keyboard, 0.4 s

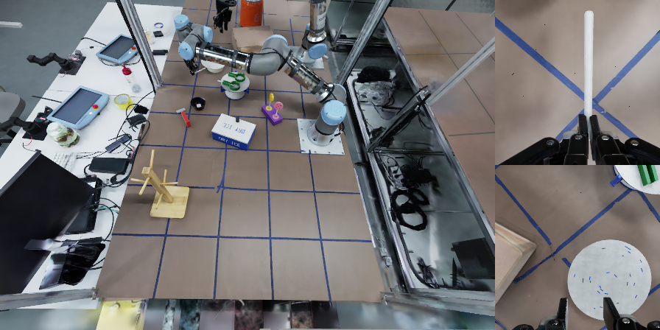R -107 753 1343, 1 100 0, -64 1 -77, 36. L -302 923 1150, 0 100 0, 65 0 -76, 6. Camera 1014, 5 88 47, 100 -5 0

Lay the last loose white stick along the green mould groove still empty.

R> x1 L> x6
